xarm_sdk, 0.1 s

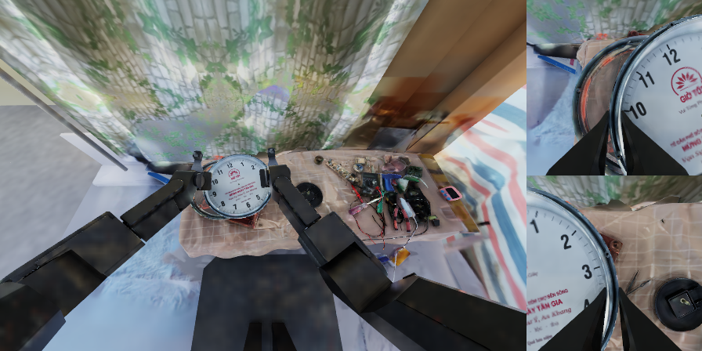R 556 -16 97, 41 6 -91, 13 -99 -1, 17. L 543 254 98, 46 0 -89, -2 -100 -1, 17. Base. Camera 217 24 700, 51 -1 -86, 0 -100 1
right.set_servo_cartesian([556.2, -16.4, 96.7, -179.5, -24.6, 7.1])
right.set_gripper_position(145)
left.set_servo_cartesian([543.1, 254.0, 98.2, -179.2, -27.1, -1.7])
left.set_gripper_position(143)
base.move(0.0, 0.0, 0.0)

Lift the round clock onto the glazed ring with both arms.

right.set_servo_cartesian([559.0, 11.0, 97.1, -179.9, -24.8, 7.5])
right.set_gripper_position(0)
left.set_servo_cartesian([543.8, 281.4, 97.3, -179.4, -27.3, -1.1])
left.set_gripper_position(0)
